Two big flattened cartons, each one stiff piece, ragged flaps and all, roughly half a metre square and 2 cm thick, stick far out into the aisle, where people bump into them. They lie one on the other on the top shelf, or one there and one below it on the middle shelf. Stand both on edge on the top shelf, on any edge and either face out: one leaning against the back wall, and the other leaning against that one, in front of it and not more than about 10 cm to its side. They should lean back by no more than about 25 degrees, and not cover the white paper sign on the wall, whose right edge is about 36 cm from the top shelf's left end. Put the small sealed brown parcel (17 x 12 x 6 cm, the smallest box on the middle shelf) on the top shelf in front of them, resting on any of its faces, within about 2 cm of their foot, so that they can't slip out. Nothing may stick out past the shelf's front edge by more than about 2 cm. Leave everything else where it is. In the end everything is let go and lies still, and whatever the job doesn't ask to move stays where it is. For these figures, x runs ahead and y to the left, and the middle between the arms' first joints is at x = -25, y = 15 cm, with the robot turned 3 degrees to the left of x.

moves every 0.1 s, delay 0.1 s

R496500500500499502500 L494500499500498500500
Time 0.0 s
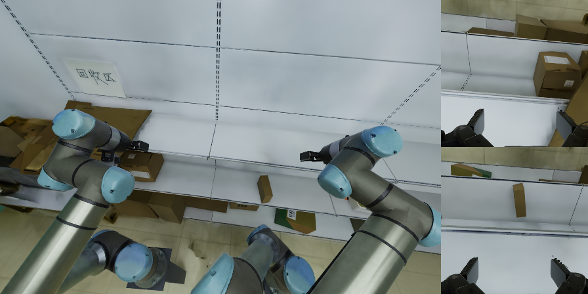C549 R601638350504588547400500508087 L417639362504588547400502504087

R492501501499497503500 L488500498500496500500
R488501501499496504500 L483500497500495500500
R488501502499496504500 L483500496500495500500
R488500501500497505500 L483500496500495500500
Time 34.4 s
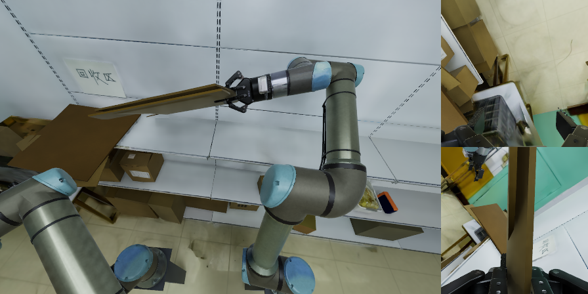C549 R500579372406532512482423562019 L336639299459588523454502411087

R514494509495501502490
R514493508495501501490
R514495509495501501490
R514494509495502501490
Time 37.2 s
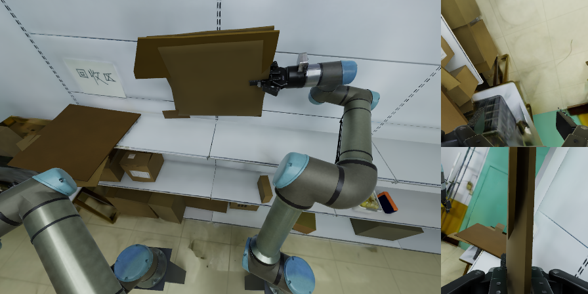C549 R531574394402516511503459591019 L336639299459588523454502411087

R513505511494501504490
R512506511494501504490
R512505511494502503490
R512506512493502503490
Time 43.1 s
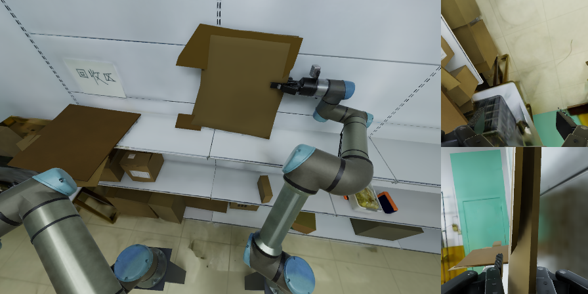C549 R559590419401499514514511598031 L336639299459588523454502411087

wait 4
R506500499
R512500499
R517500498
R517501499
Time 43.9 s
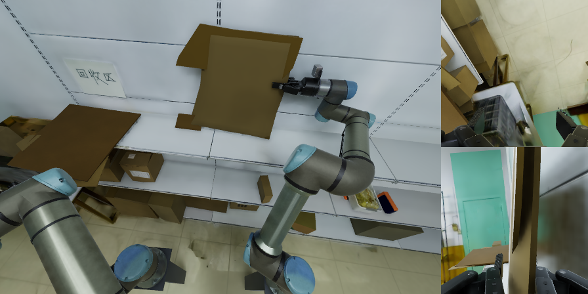C549 R562590419401499514514511598031 L336639299459588523454502411087

R517502499
R516502500
R515502500
R510502500
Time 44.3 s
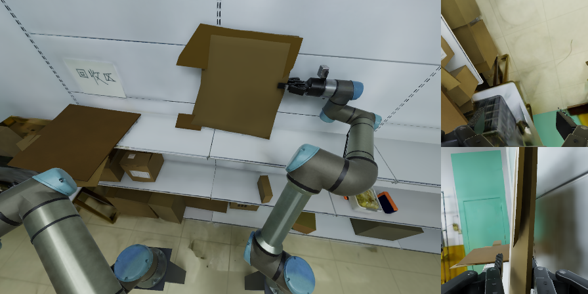C549 R568590418401499514514511598031 L336639299459588523454502411087

R509502500
R509502500
R511502500
R510502500
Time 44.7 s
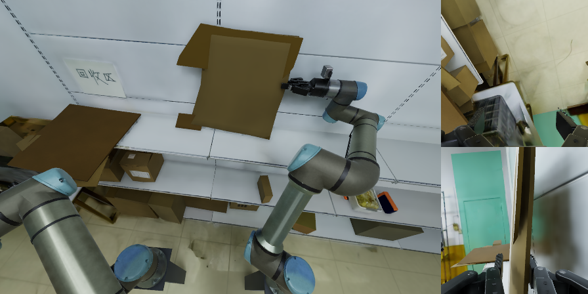C549 R570590417401499514514511598031 L336639299459588523454502411087

R509502501
R508502501
R507502501
R506502500
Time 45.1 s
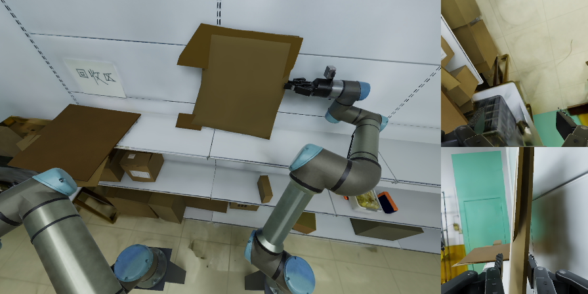C549 R574590417401499514514511598031 L336639299459588523454502411087

R506502501
R506502501
R506502501
R505502500
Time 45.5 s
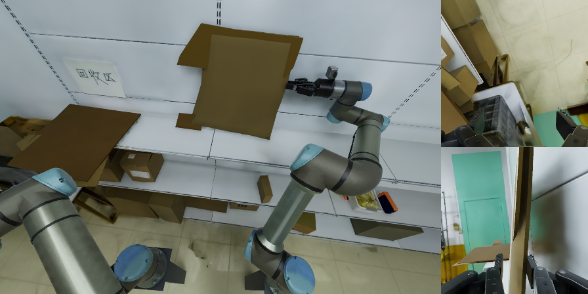C549 R576590417401499514514511598031 L336639299459588523454502411087

R504502501
R504502501
R504502501
R504502500
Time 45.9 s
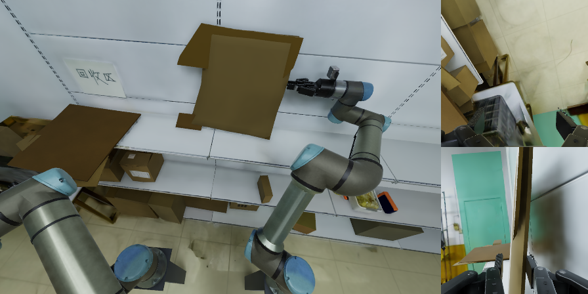C549 R577590417401499514514511598031 L336639299459588523454502411087

R504502501
R504502501
R504502501
R503502501
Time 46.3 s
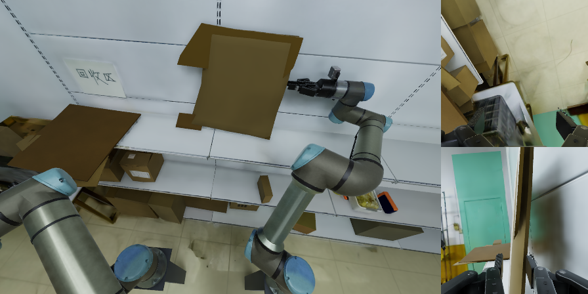C549 R578590416401499514514511598031 L336639299459588523454502411087

R503502501
R504502501
R504502501
R503502501
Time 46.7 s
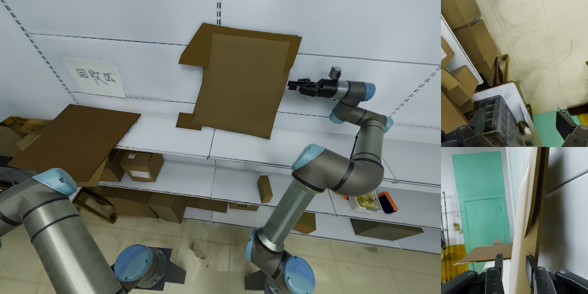C549 R579590416401499514514511598031 L336639299459588523454502411087

R502502501
R501502501
R501502501
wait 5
R498500494501500498500
R496501489503500496500
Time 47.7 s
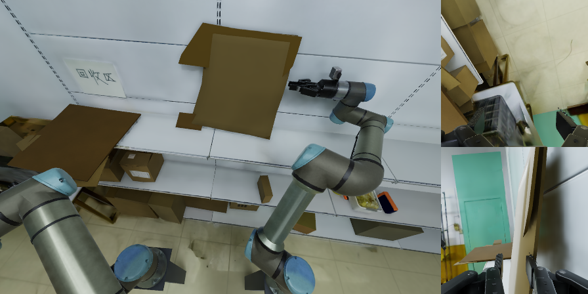C549 R579590416401499514514511598031 L336639299459588523454502411087

R495500484504501494500
R494499483504501494500
R494499483504501494500
R494499483504501495500
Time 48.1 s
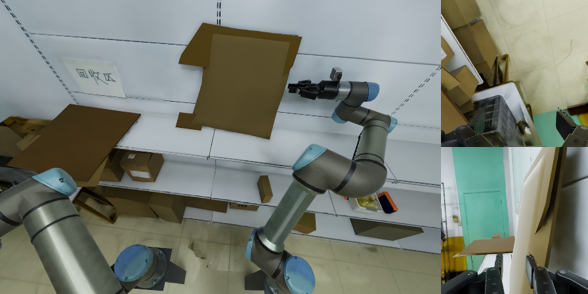C549 R578591412401505515515507599031 L336639299459588523454502411087

R495499485504501495500
R492499487503501495500
R489501489504500495500
R486501489504500495500
